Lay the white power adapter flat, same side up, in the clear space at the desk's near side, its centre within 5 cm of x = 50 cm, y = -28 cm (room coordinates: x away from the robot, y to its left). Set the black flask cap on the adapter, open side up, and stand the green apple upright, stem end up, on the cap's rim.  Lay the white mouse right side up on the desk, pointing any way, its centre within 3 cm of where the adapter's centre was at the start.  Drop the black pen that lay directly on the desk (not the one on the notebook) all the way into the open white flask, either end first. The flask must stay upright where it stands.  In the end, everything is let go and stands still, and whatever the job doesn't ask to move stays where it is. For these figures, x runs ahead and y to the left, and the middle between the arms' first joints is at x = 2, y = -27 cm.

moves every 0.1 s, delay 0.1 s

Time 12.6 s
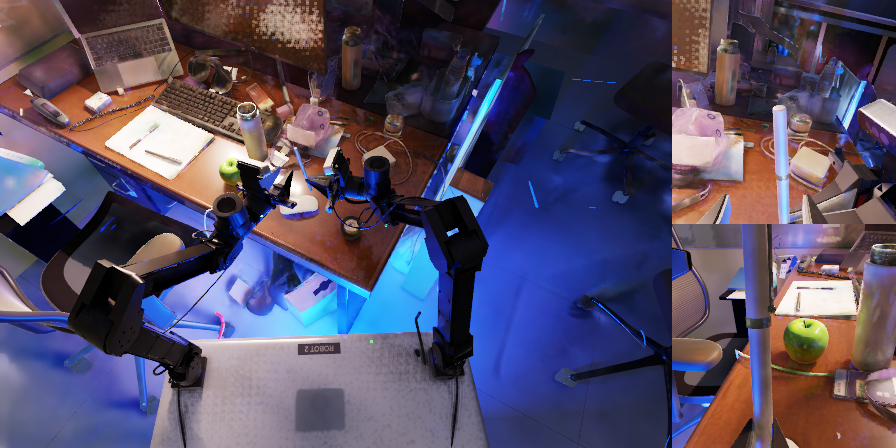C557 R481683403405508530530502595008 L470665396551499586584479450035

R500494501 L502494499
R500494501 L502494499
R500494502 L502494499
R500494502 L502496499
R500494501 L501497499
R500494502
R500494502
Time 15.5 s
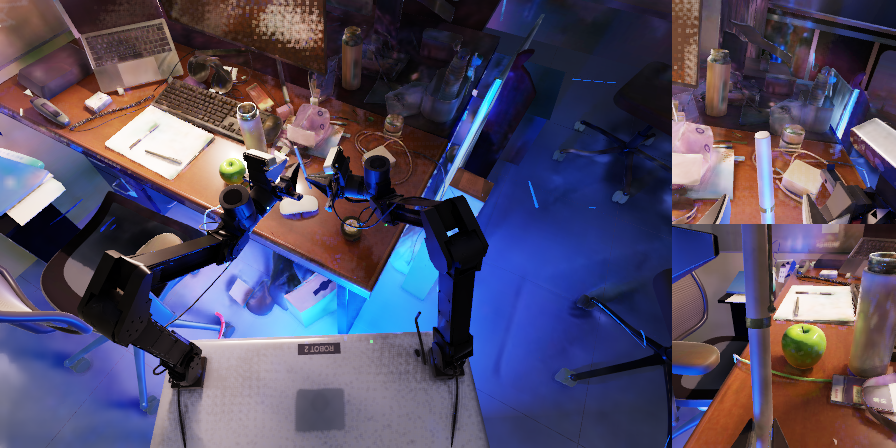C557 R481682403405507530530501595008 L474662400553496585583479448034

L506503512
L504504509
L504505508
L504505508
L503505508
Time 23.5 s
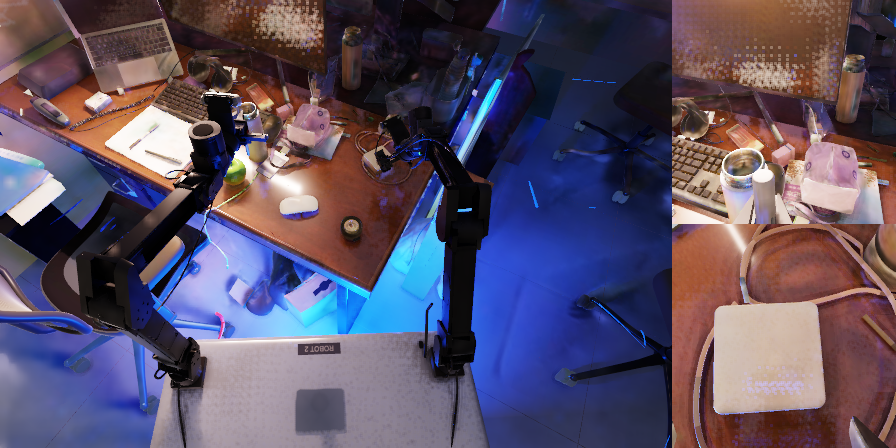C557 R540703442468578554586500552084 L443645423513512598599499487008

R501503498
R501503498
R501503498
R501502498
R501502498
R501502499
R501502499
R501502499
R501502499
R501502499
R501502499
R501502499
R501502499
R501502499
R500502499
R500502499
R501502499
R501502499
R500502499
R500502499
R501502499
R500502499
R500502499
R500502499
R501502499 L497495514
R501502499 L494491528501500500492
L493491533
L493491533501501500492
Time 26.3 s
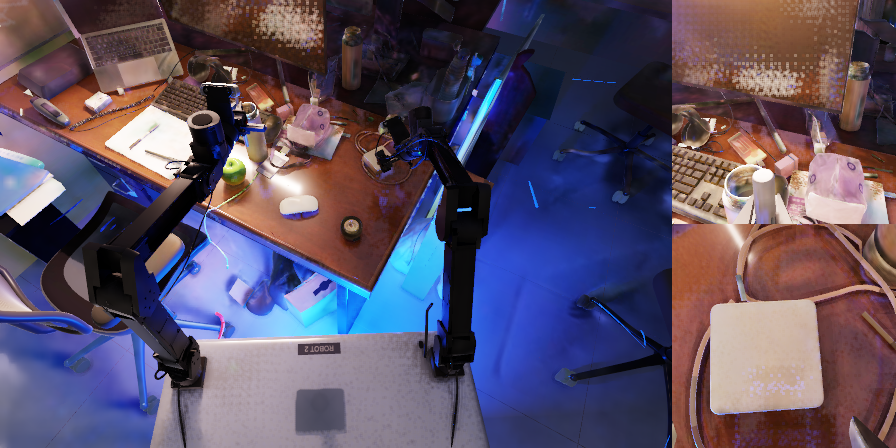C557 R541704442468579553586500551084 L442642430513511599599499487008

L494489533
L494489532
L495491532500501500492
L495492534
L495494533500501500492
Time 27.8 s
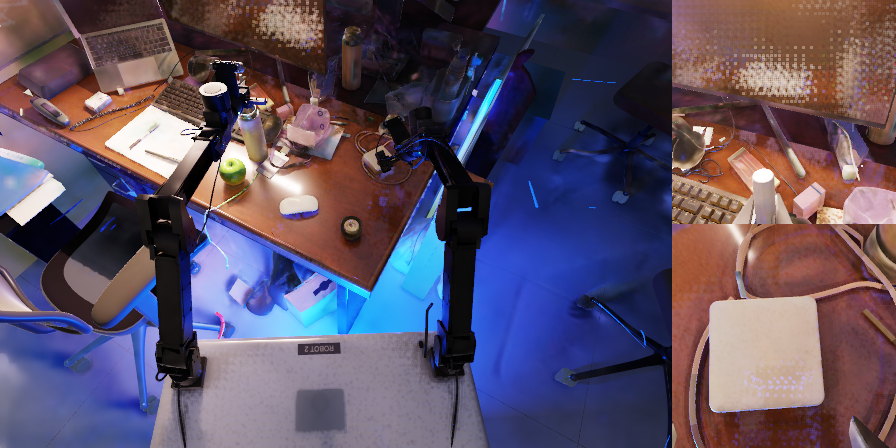C557 R541704442468579552586501551084 L437656465513513598599499487008

L501497498504501499492
L500497498503501499492
L500500498503501499492
L500503498
L500501498
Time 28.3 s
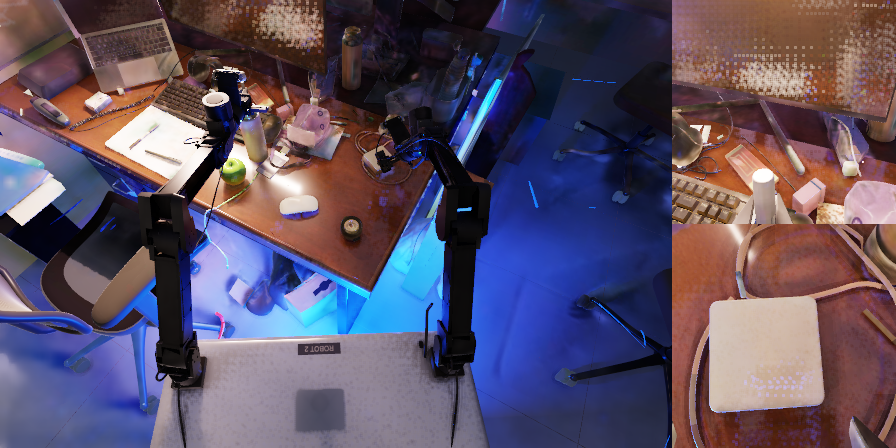C557 R541704442468579552586501551084 L437660465514510599599499486008

L500501498
L500502499
L500502499
L500501499
hold
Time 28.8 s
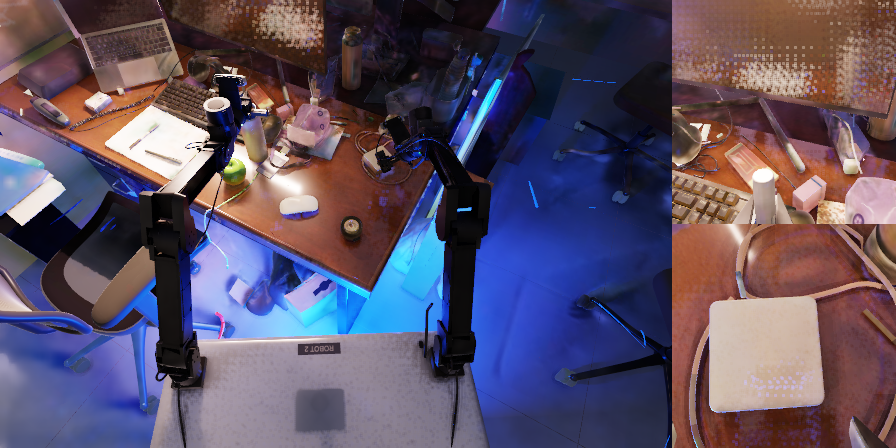C557 R541704442468579552586501551084 L437662464514509599599499486008

L500498499
hold
hold
L500498499
L501498499
L500497499
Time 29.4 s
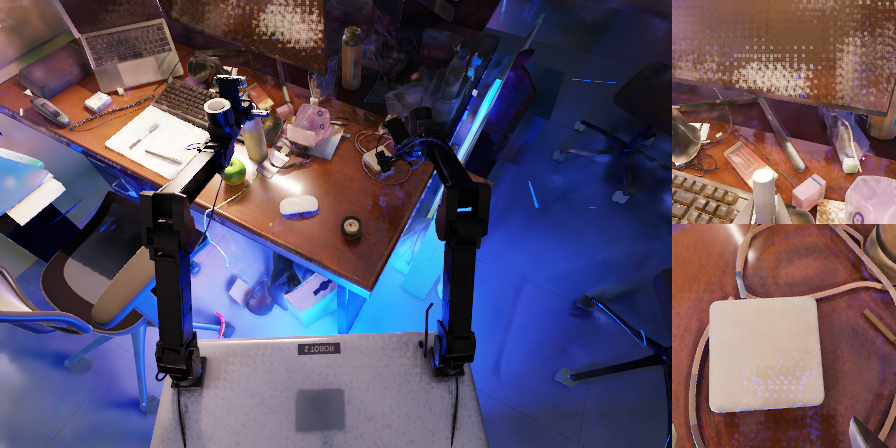C557 R541704442468579552586501551084 L437663464514509599599499486008

L500497500
L500497500
L500497499
L500497499
L500497500
L500497500
L500497499
L500497499
L500497500
L500497500
L500497499
L500497499
L500497500
L500497500
L500497499
L500497499
L500497500
L500497500
L500497499501500500523
L500497499501500500523
L500497500501500500517
hold
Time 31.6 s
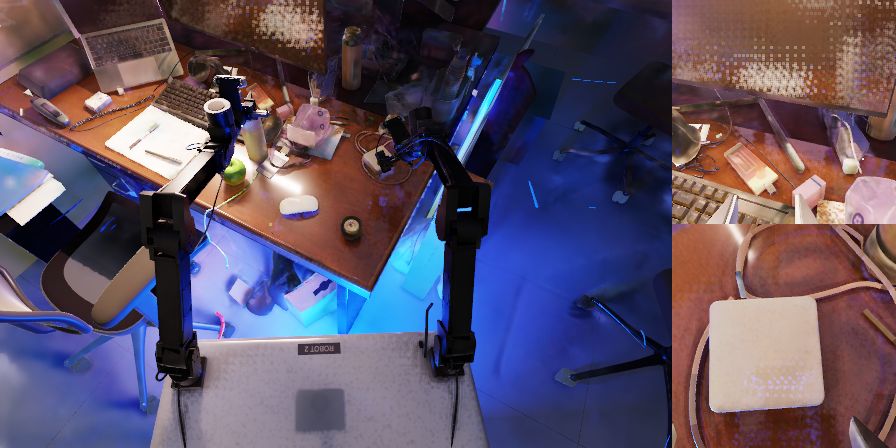C557 R541704442468579552586501551084 L437663464514509599599499486029

hold
hold
L500498499
hold
hold
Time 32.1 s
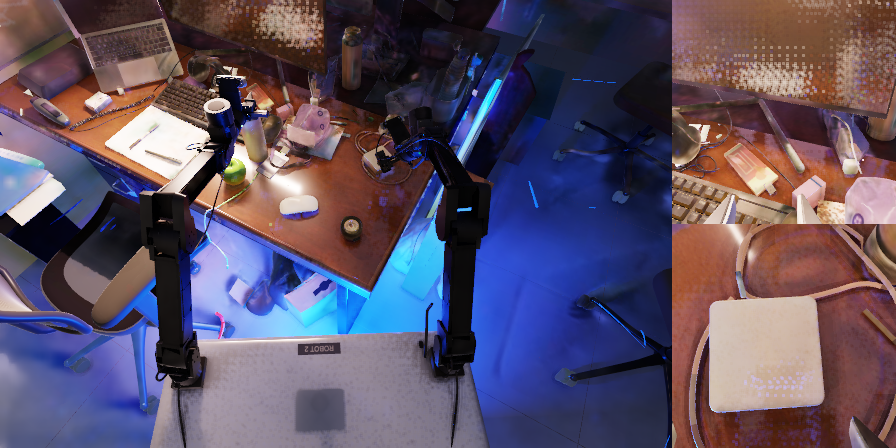C557 R541704442468579552586501551084 L437663464514509599599499486030

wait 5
L500498500
hold
hold
hold
L497496486
L495493471
L495489473
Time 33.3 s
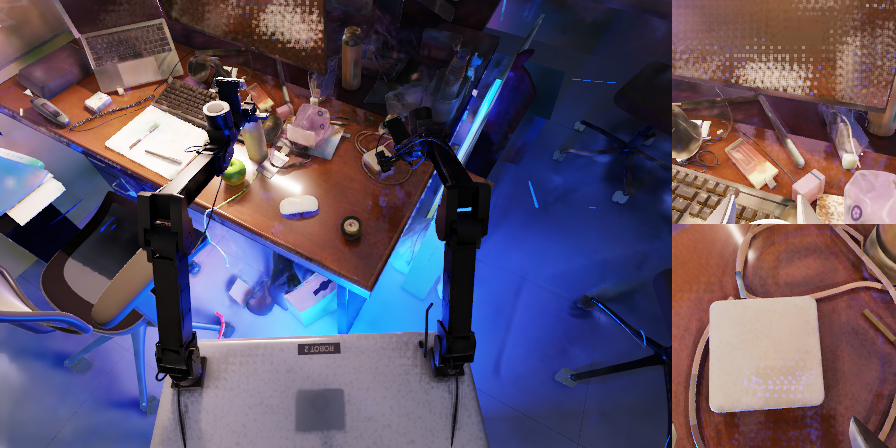C557 R541704442468579552586501551084 L437663461514510599599499486030

L498494472499503501506
L501505467495506503506
L502507472495506504500
L506513476493509506509
L509523475489513509509
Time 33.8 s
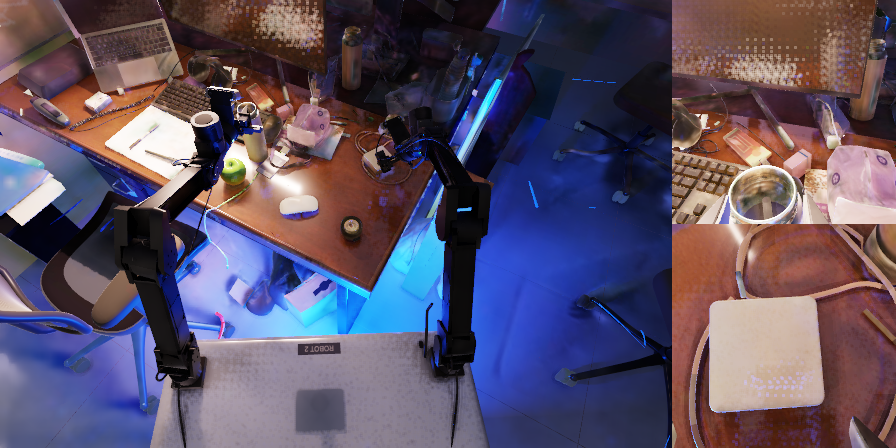C557 R541704442468579552586501551084 L437660446520513597598502480038

L512528475486516510513
L514528476486517510509
L514530475486517511511
L514531474486517511508
L513530474486516511509
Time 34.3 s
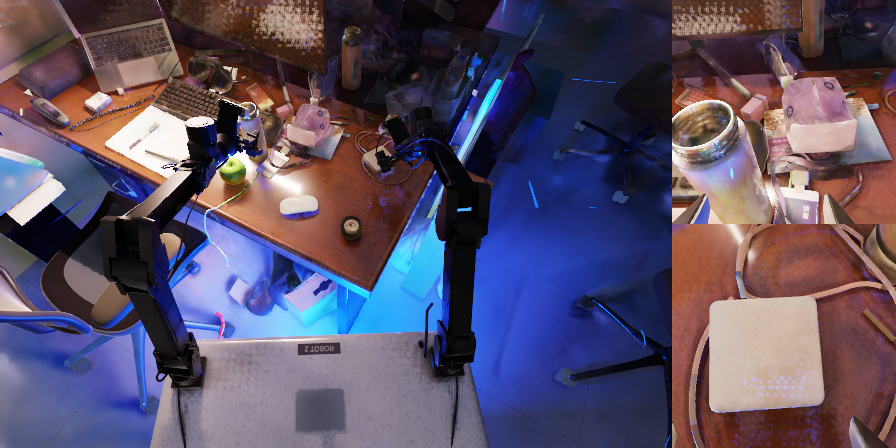C557 R541704442468579552586501551084 L443670435539534586589509456057

L513529474486516511506
L513527474486517510507
L514526474486517510505
L514529473486517510505
L514532472485517511500
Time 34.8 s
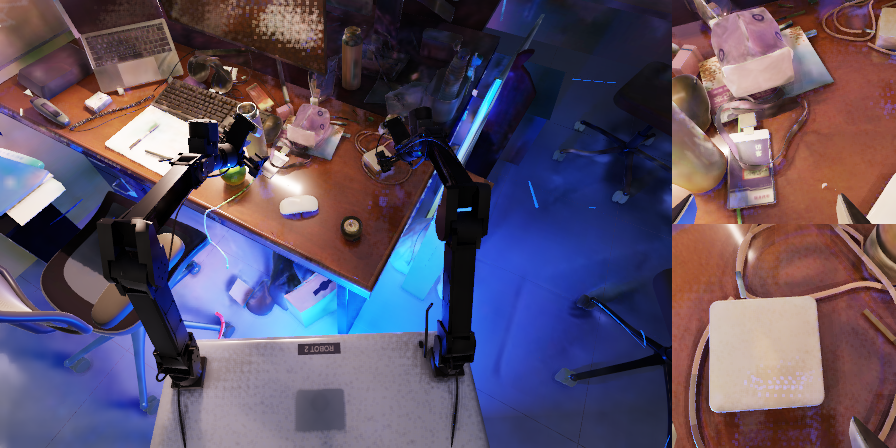C557 R541704442468579552586501551084 L449680424550557566574512434069

L513532472484517510500
L513530472485517510500
L513531471485517510500
L513529473486516509500
L509522479488511506500
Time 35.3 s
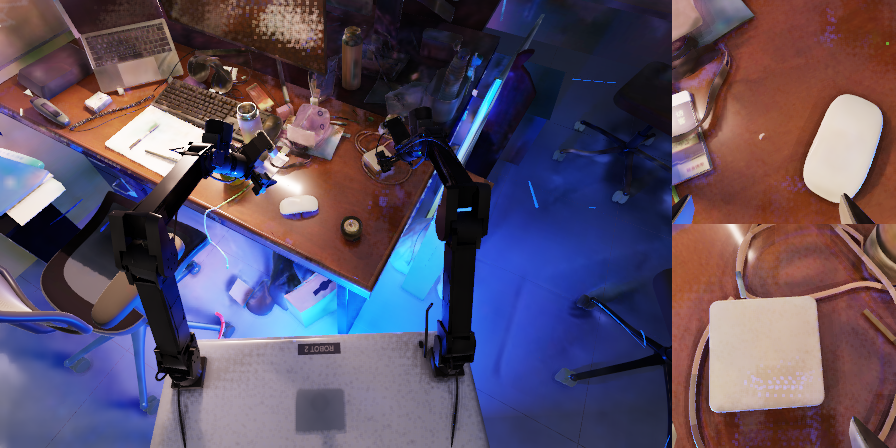C557 R541704442468579552586501551084 L456692413552577536551506414071

L508520485491507504500
L509519489493505502500
L508519492494505502500
L506516493495504502500
L505513493495503502500
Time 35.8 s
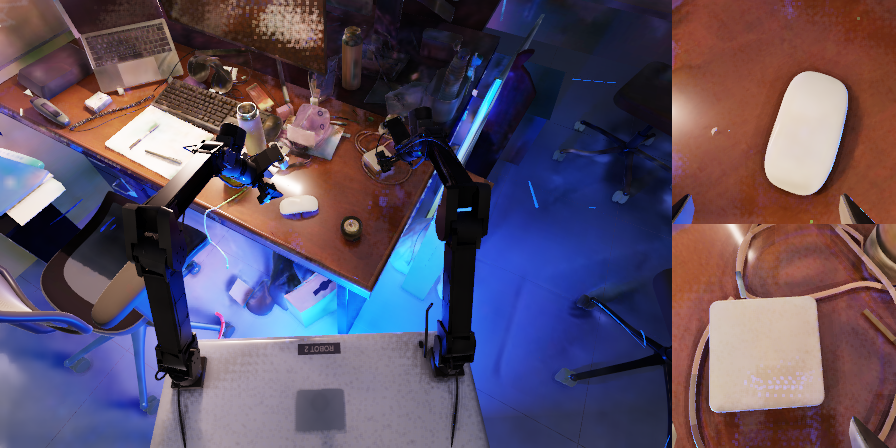C557 R541704442468579552586501551084 L459698409552581526543502410071

L504512494495502502500
L504513494495502502500
L503513494496502502500
L503513494496502502500
L502511495496501501500
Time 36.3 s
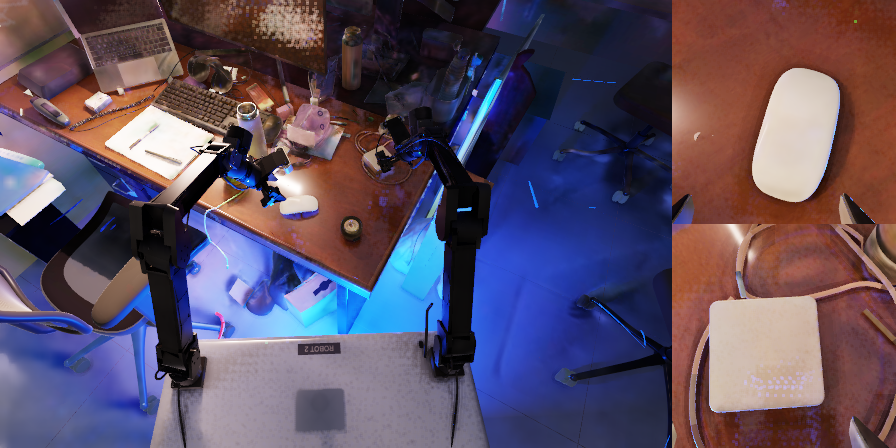C557 R541704442468579552586501551084 L461701409551583523540501408071

L501509495496501501500
L500506496496500500500
L500506495496500500500
L500506496497500500500
L500506495496500500500
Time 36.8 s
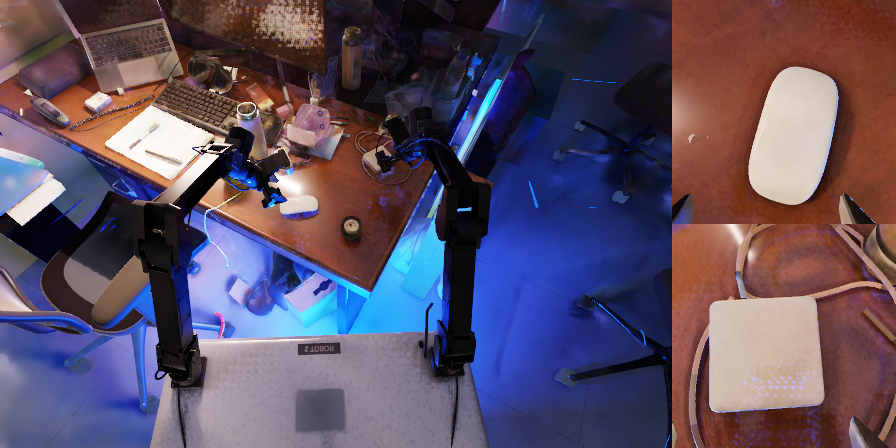C557 R541704442468579552586501551084 L462702408550584522539500408071

L500506496496500500500
L500506496497500500500
L500506496497500500500
L500506496497500500500
L500505496497500500500
L500505496497500500500
L500505496497500500500
L500505496497500500500
L500505496497500500500
L500505496497500500500
L500504497
L500503498
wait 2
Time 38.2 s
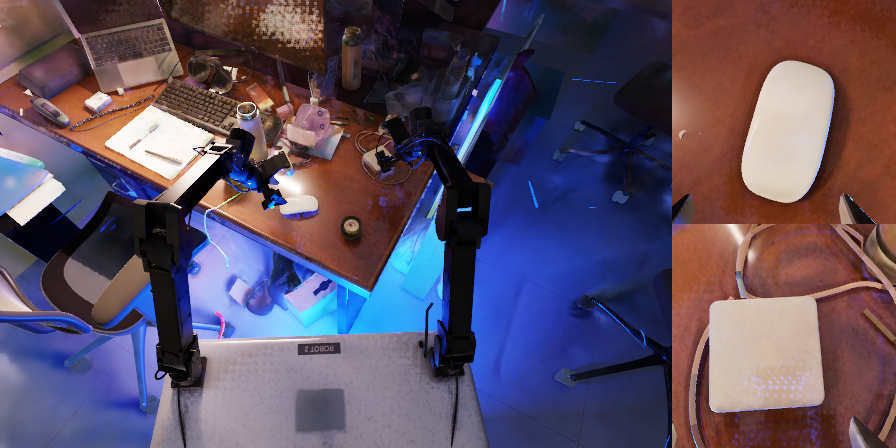C557 R541704442468579552586501551084 L461703407550584520539498408071

hold
hold
L507507500500507500500
L513515501500513500500
L517520501500517500500
L517519501501518500500
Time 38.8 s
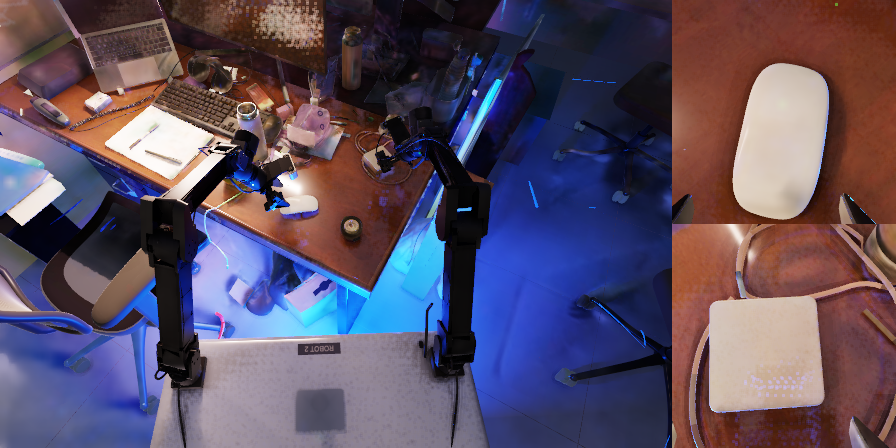C557 R541704442468579552586501551084 L464708408552584514530497405071

L511510501501512500500
L509509500501507500500
L509509501501504499500
L509510502501504499500
L508508502502503499500
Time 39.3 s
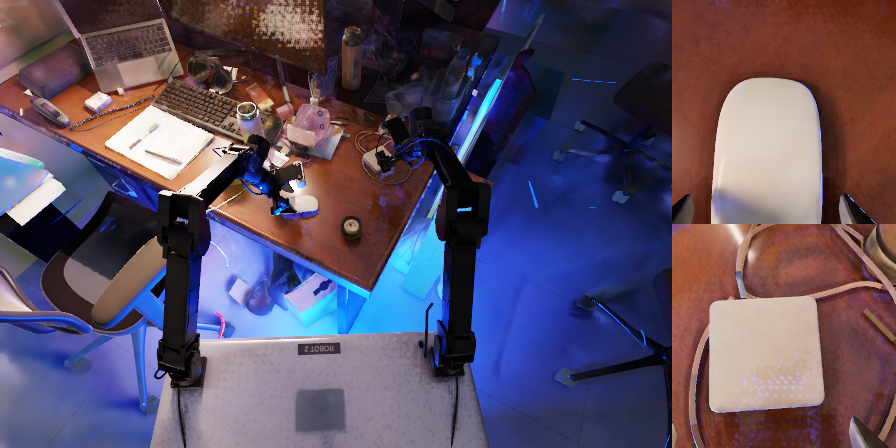C557 R541704442468579552586501551084 L470715408554584505516496401071

L506503503
L505502503
L505504502
L506505501
L506506501
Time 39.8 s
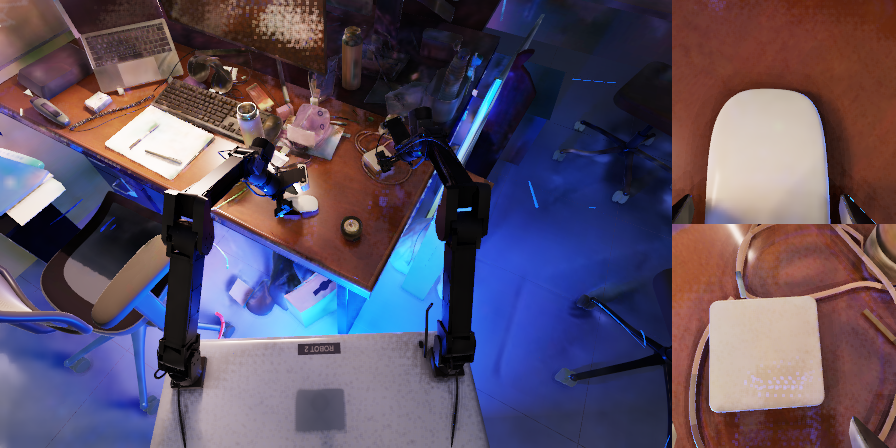C557 R541704442468579552586501551084 L472718408554584505514497401071

L505506502
L503504502
L501501502
hold
hold
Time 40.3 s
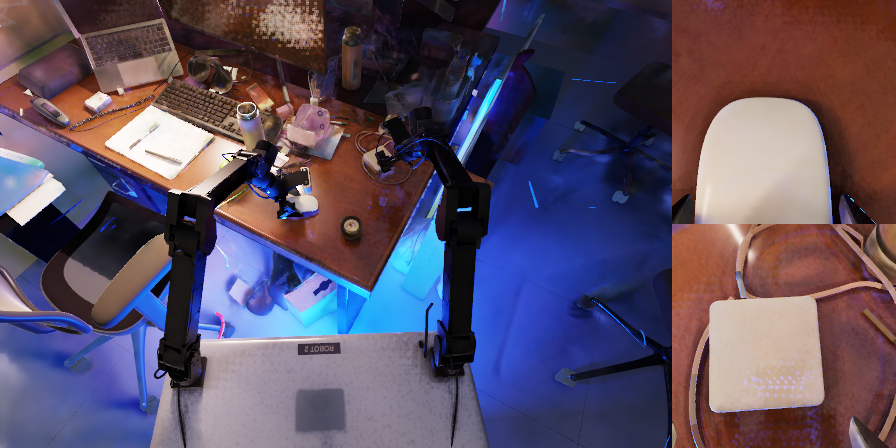C557 R541704442468579552586501551084 L473720408554584505513497401071

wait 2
L500500501500500500471
L500500501500500501471
L500500500500500501484
L500500500500500501484
L500500500500500501484
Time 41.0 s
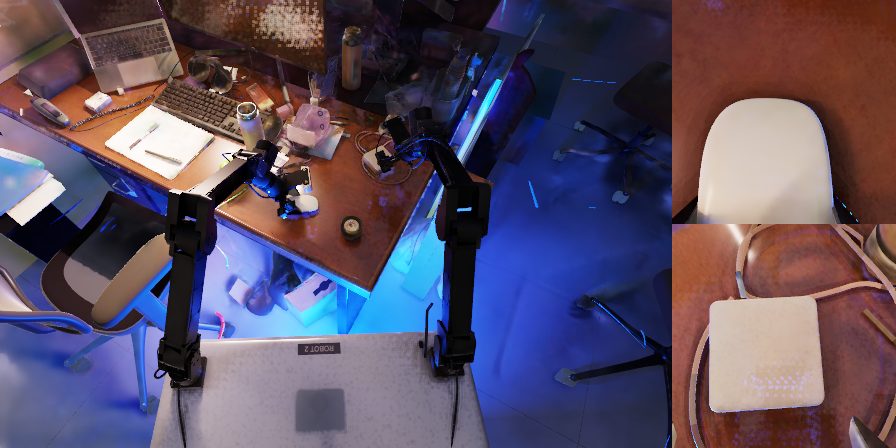C557 R541704442468579552586501551084 L474720409554584505513497401059

hold
hold
hold
hold
hold
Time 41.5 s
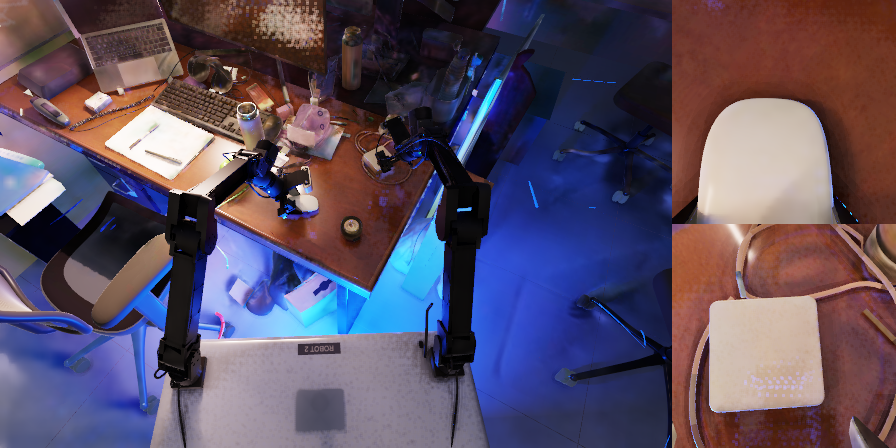C557 R541704442468579552586501551084 L474720409554584505513498401059

hold
L499488499500496500490
L498476499500492500490
L497476499501485499490
L498482500502481498490
L498491502502479499490
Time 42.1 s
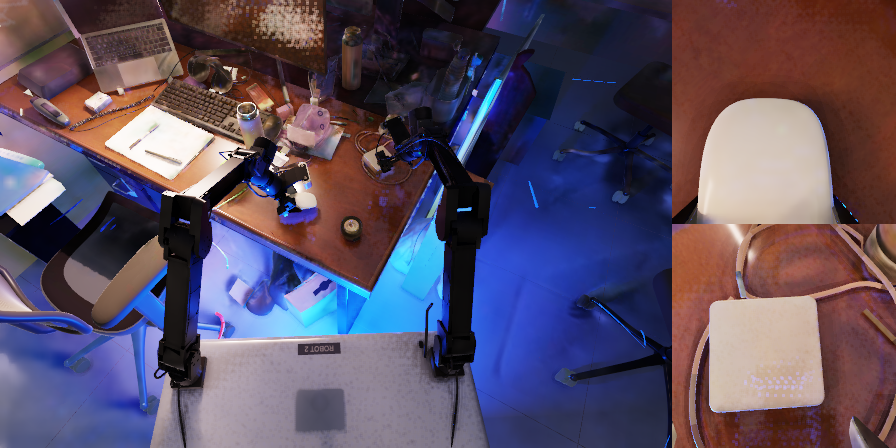C557 R541704442468579552586501551084 L472715407552585511526496403059

L498492504502478499490
L498492504502478498490
L498491505503478498490
L497492504503478498490
L497492505503478498490
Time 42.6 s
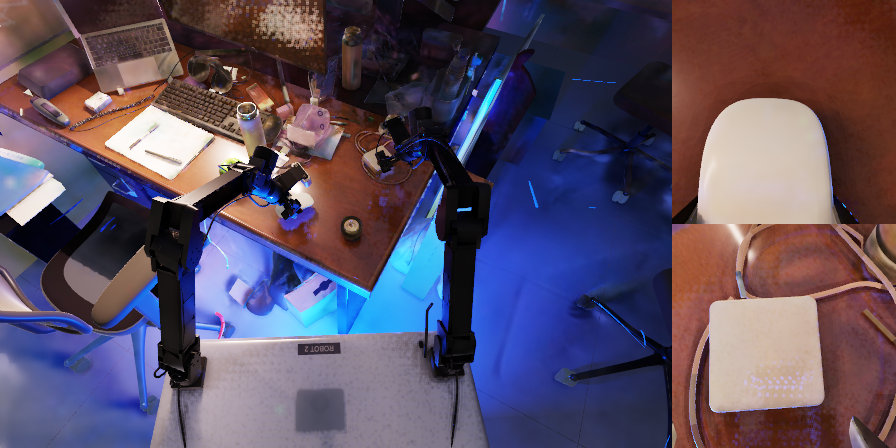C557 R541704442468579552586501551084 L471715406544586526556496418059

L497492505503478499490
L497492505503478499490
L497492504504478499490
L496492504504478498490
L496492504503478498490
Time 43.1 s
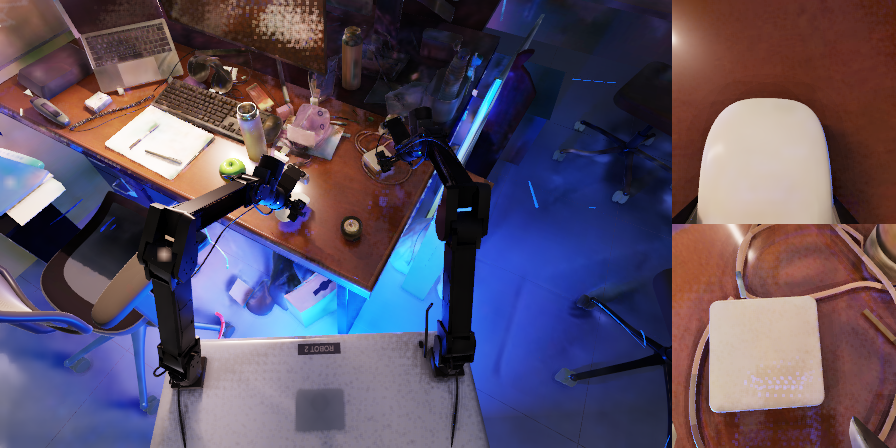C557 R541704442468579552586501551084 L469715405531586540580498441059

L496492505503477498490
L495493504503477499490
L495494503504477499490
L494494503504478499490
L494495503504478499490
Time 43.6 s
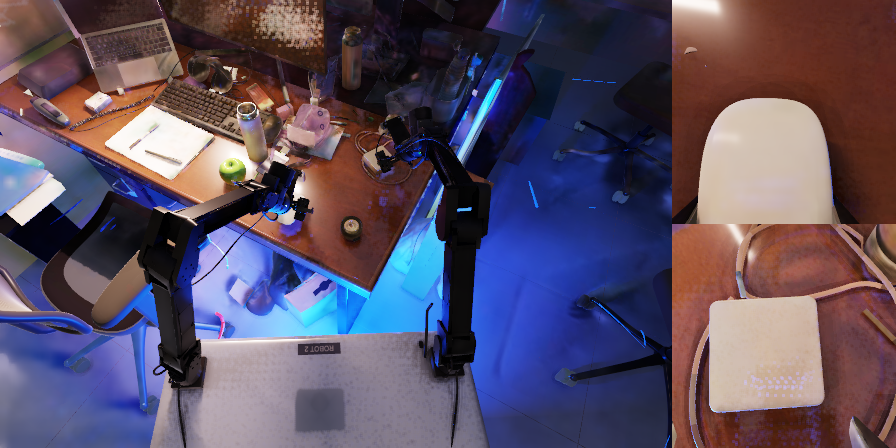C557 R541704442468579552586501551084 L467715404516586548596499471059

L494499503503479499490
L494503502502481500490
L495505503502485500490
L496504504502491500490
L498503505503496500490
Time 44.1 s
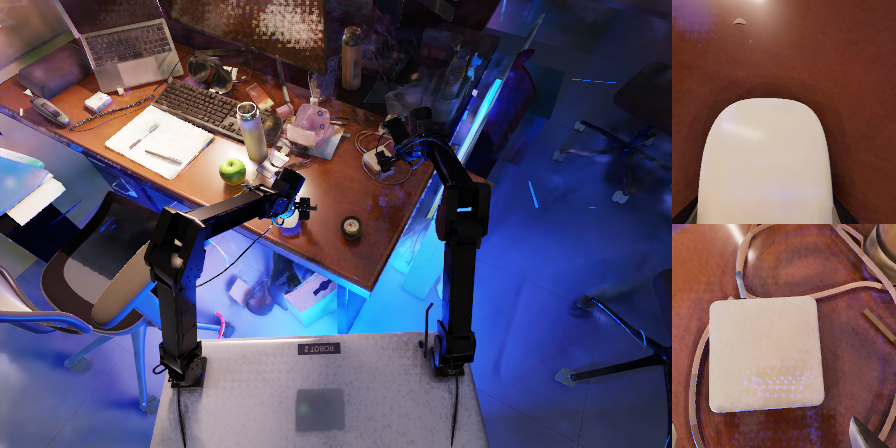C557 R541704442468579552586501551084 L466717403502586551600500497059

L498504505503498500490
L499504505503498500490
L499503505503499500490
L499500505503499500490
L498499504
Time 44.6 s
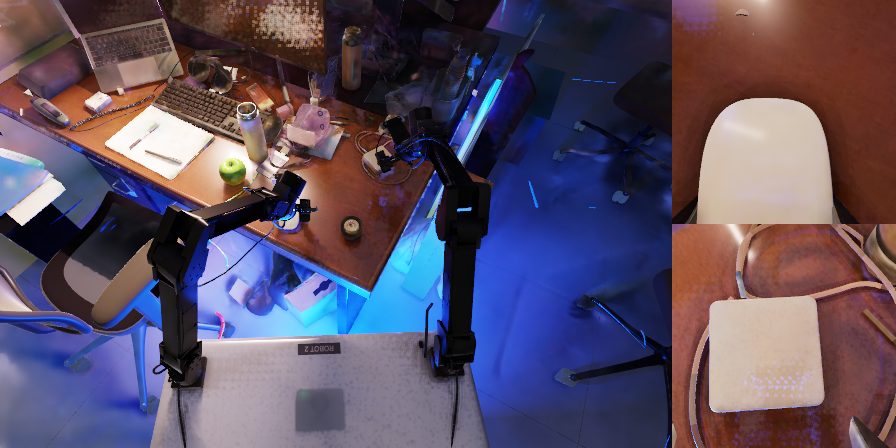C557 R541704442468579552586501551084 L466720403502585552600499499059

L498499503
L498499503
L498499503
L498499503
L498499503
L498499503
L499499502
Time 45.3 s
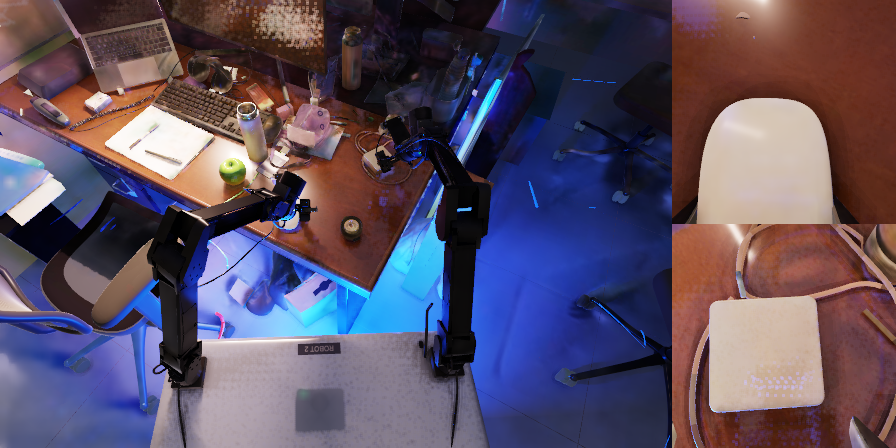C557 R541704442468579552586501551084 L466720403501585553600499499059

L500499502
L499499502
L499499501
hold
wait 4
L500499501500500500514
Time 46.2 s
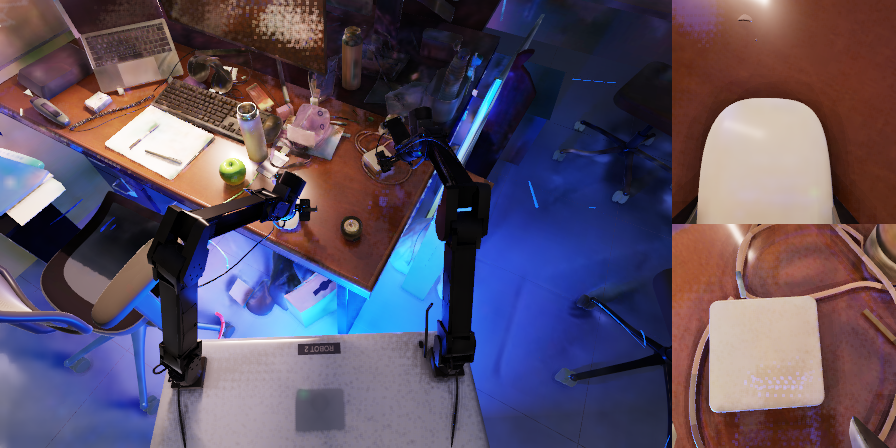C557 R541704442468579552586501551084 L465720404501585553600499499059

L500499501500500500514
L500499500500500500511
hold
hold
hold
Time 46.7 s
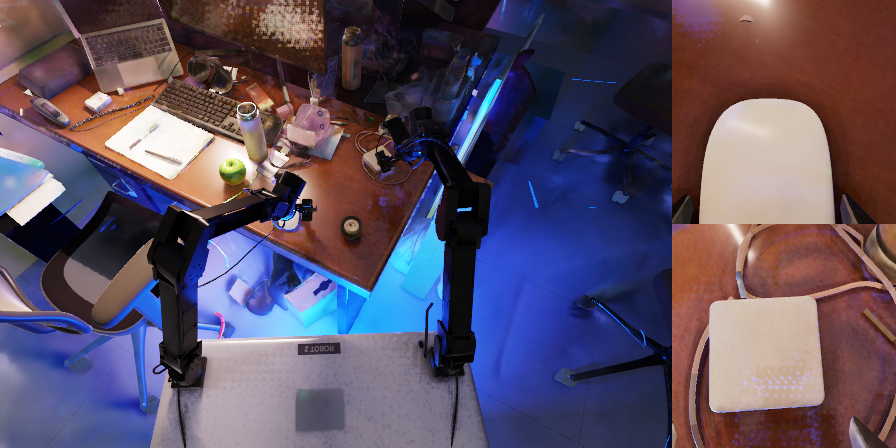C557 R541704442468579552586501551084 L465720404501585553600500499072

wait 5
L500487492
L499474484
L499478487
L486485495500503500505
L474486501500505501505
L476485504501506500500
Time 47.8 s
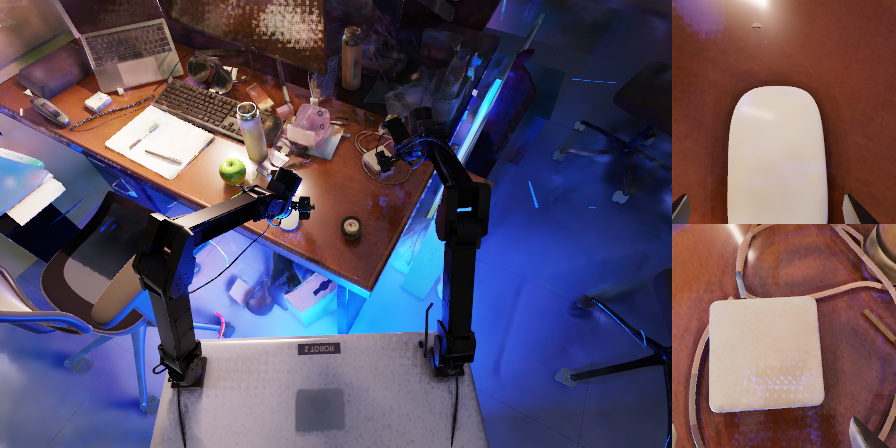C557 R541704442468579552586501551084 L463710400503584554600499497075

L478489507501508500505
L474492510500510500505
L470490514501509500500
L471489514502510500500
L473489514502511500500
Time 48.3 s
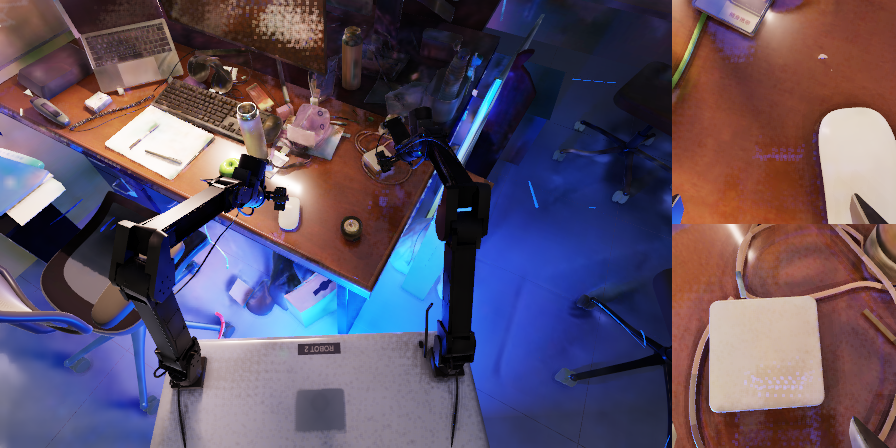C557 R541704442468579552586501551084 L448704404508583554599499488081

L474487515502511499500
R496507506500499499500 L472487515502511499506
R492513512500497499500 L472488514502511499506
R490518514500496500500 L473490513501511499500
R490518512500497500500 L473492513501511500500
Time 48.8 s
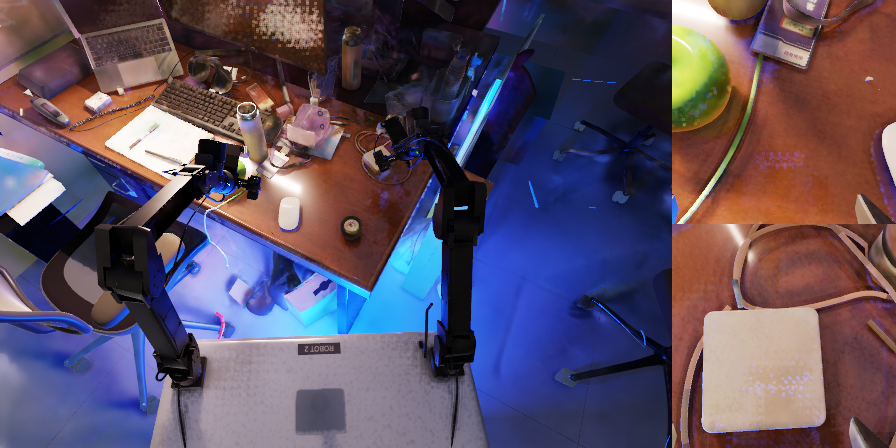C557 R539707445468579552585500553084 L432697412516581556597498474086

R491516511 L475494512500511500500
R491513510 L478494510500510499500
R493509508 L485497507500508499500
R495507507 L490501508500507499500
R496506506 L493504509500506499500
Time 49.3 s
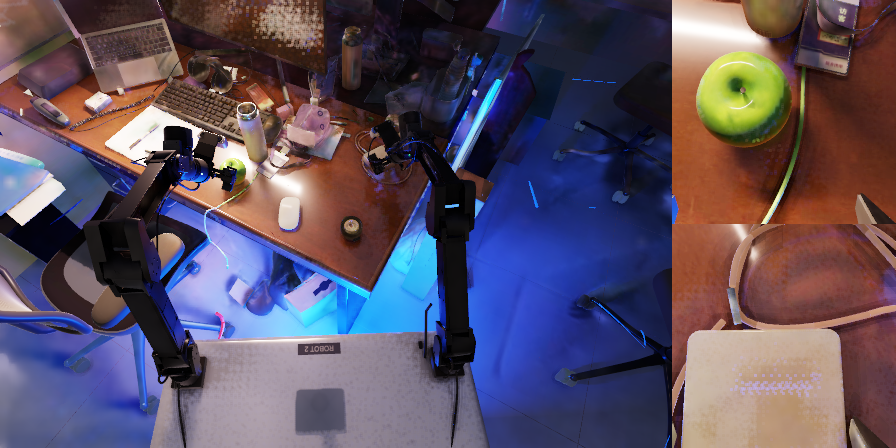C557 R536715449466579551584500555084 L420693417523580555593499464086

R497505505 L495505509500505498500
R498504504 L496504507500504499500
R498503504 L497503506500504499500
R498503504 L497502506500504499500
R498503503 L497503505500503498500
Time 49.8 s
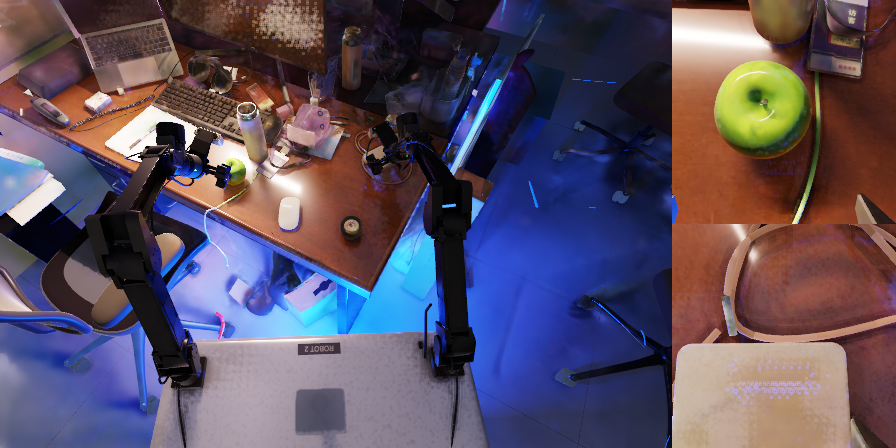C557 R535717450466579551584500555084 L416694421525580554591499459086

R498504503 L498504505500503498500
R498503503 L499503505500503498500
R498502502 L500502503500503499500
L502502501
L503502500
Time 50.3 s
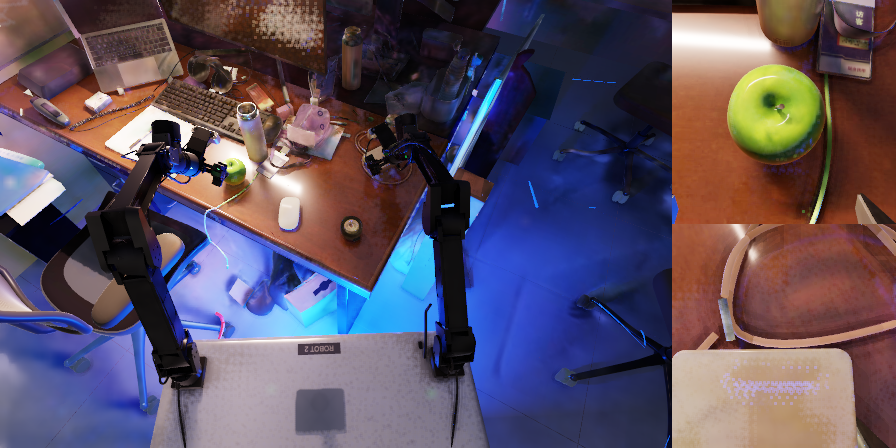C557 R534718451466579551584500555084 L414695422527580554590499457086

L503502500
L503502500
L503502500
L502502500
hold
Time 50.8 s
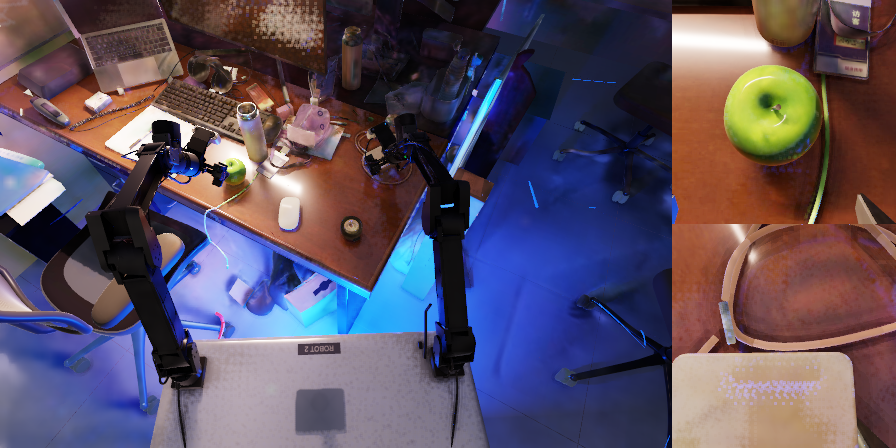C557 R534718451466579551584500555084 L415695422528580554590498456086

hold
hold
R500500500500499500478
R500500500500499500478
R500500500499499500485
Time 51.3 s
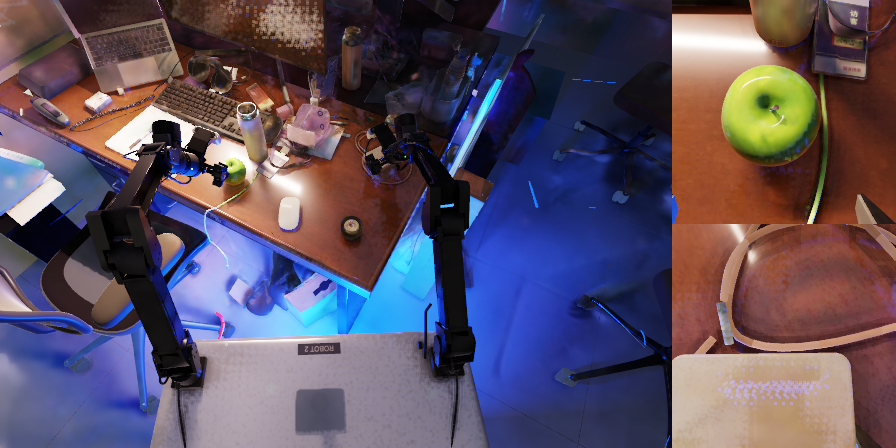C557 R534718452466579552584500555078 L415695422528580554590498456086

R500500500499499500485
R500500499500499500485
hold
hold
hold
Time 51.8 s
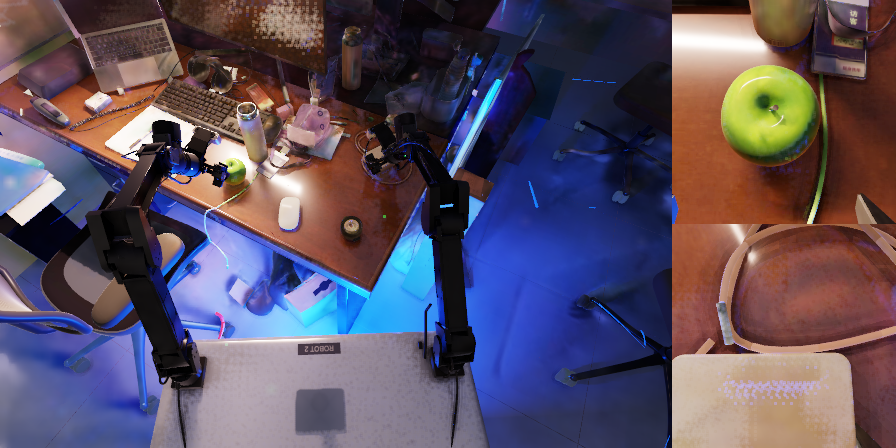C557 R534718452466579552584500555078 L415695422528580554590498456086

hold
hold
hold
hold
hold
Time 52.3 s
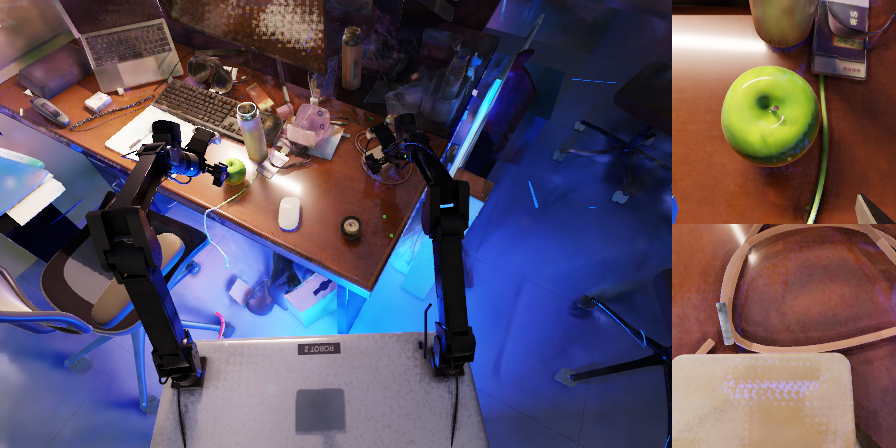C557 R534718452466579552583500555078 L415695422528579554590498456086

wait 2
R500484498
R500468498
R488462492
R476463488504501501490
R466476482503501501490
R465483483504501502490
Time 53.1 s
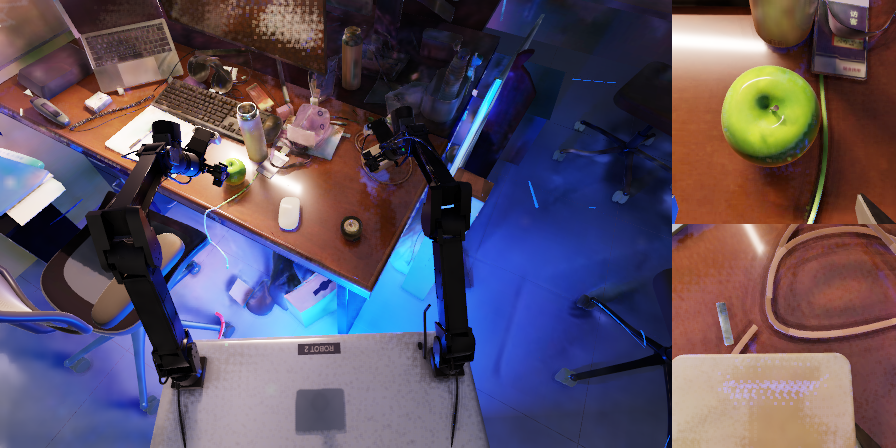C557 R530710445467582547583501556078 L415695422528579554590498456086

R469487487505502502490
R471486489506502502490
R470485488507502502490
R469485488506502502490
R468486488506502502490
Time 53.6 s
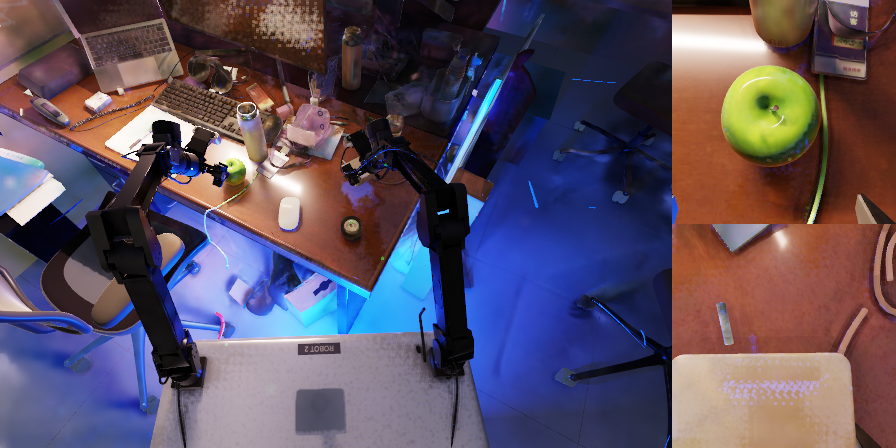C557 R515710432468583546583501556078 L415695422528579554590498456086

R468486487506502502490
R469486487506502503490
R468488488506503503490
R469490489506503503490
R471491490506503503490
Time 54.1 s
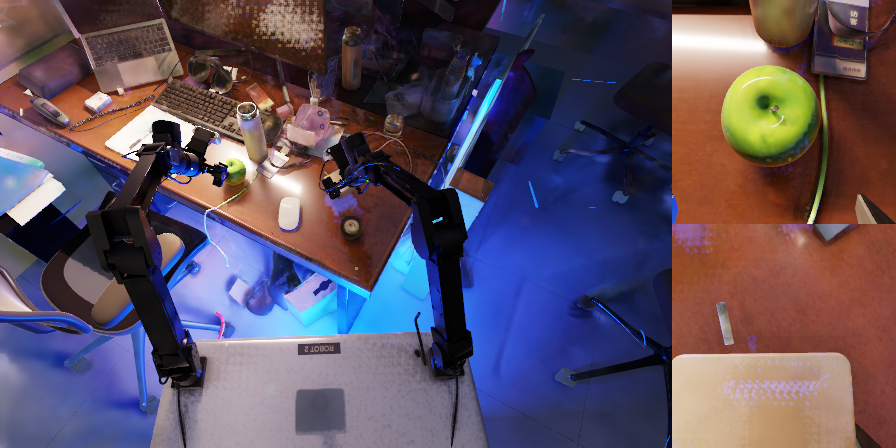C557 R502710420468582547583500556078 L415695422528579554590498456086

R480488497505502503490
R488494504506503503490
R493500506506503502490
R493503506505502502490
R491500507505501503490
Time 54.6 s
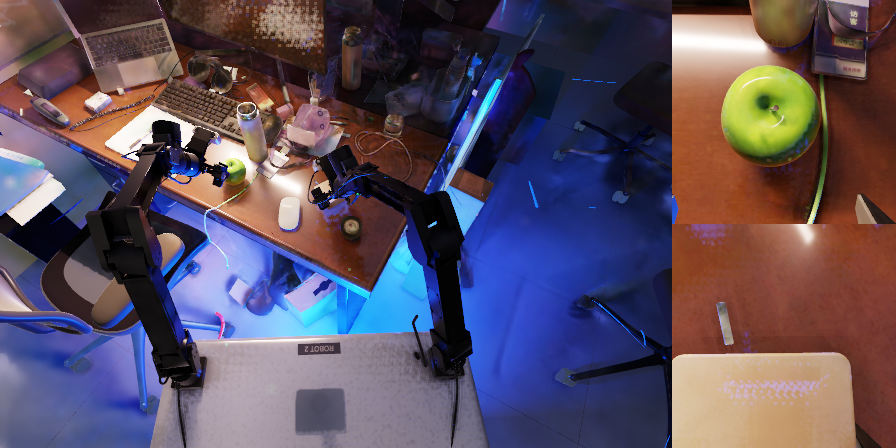C557 R496714415469582548583500555078 L415695422528579554590498456086

R491500508505501503490
R492499507505502503490
R494499507504502503490
R495499509504501503490
R495499510505501502490
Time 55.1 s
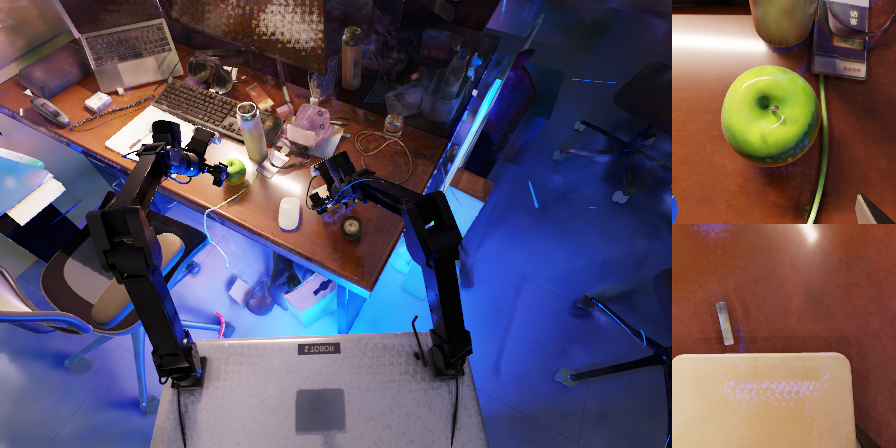C557 R494717414468582548583500555078 L415695422528579554590498456086

R496500509505501502490
R496499508504502502490
R497498507503502502490
R497498506
R497498506
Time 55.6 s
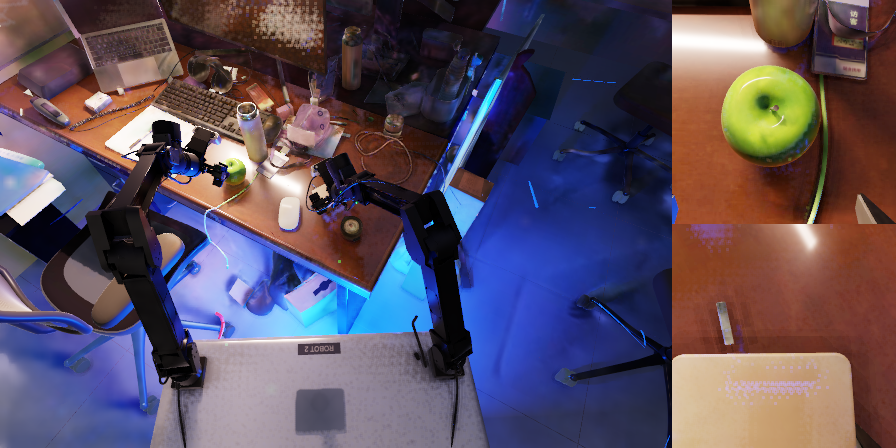C557 R494718415467580550583500555078 L415695422528579554590498456086

R497498505
R497498505
R497498505
R497498505
R497498505
R498498505
R499498503
R499498502
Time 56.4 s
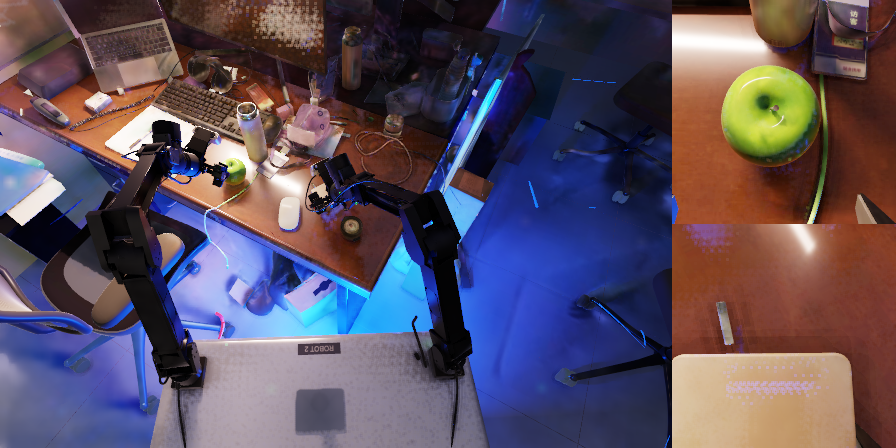C557 R493718416467579551584500554078 L415695422528579554590498456086

R499498502
R499498502
R499498502
R499498502
R499498502
R499498502
R499498502
R500498501
R500499501
hold
R500498501
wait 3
R499498501500499500514
R499499501500499500511
R500499501500500500508
R502503498
